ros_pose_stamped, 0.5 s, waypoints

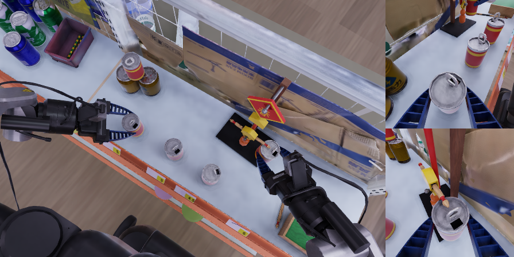R 447 -92 82, 51 70 -50, 80 -59 0, 52. L 318 286 71, 50 -72 -49, -82 -57 -1, 51. Camera 201 4 843, 25 15 -96, 52 -85 0
right_pose: {position: {x: 0.4466, y: -0.0923, z: 0.0818}, orientation: {x: -0.773, y: -0.390, z: -0.446, w: 0.226}}
right_gripper: {position: 0.0517}
left_pose: {position: {x: 0.3179, y: 0.2865, z: 0.0706}, orientation: {x: 0.763, y: -0.404, z: 0.449, w: 0.232}}
left_gripper: {position: 0.0515}

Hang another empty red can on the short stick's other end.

right_gripper: {position: 0.0407}
left_pose: {position: {x: 0.3940, y: 0.2277, z: 0.0861}, orientation: {x: 0.743, y: -0.371, z: 0.503, w: 0.241}}
left_gripper: {position: 0.0412}
